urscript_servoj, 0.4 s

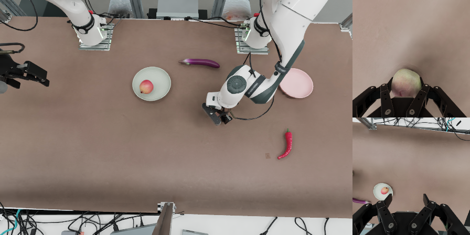R joints 14 6 -5 -87 2 91 4, 571 -427 442, -5 2 -100, 7 -100 -2, 89. L joints -9 33 -18 -117 20 146 12, 518 246 29, 0 0 -100, -82 -58 0, 72. Camera 838 25 932, -32 0 -95, -2 100 0
servoj([0.2396, 0.1042, -0.0817, -1.5225, 0.0311, 1.5908, 0.0657]) # right
rq_move(0) # right
servoj([-0.1619, 0.5779, -0.3100, -2.0385, 0.3415, 2.5431, 0.2116]) # left
rq_move(47) # left

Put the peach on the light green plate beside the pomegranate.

servoj([-0.1762, 0.4593, -0.3881, -2.0645, 0.2951, 2.4460, 0.1651]) # left
rq_move(162) # left
